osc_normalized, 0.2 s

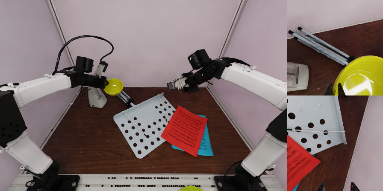R 376 -184 259, 52 32 -79, 76 26 60, 34. L 448 239 243, 73 -35 -59, -36 -93 10, 8. Camera -169 19 649, 78 0 -63, 0 -100 1

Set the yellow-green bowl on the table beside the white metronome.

[0.006, -0.009, 0.004, -0.002, -0.005, -0.007, 0.29, -0.039, 0.128, -0.019, -0.015, 0.043, 0.072, 1.00]
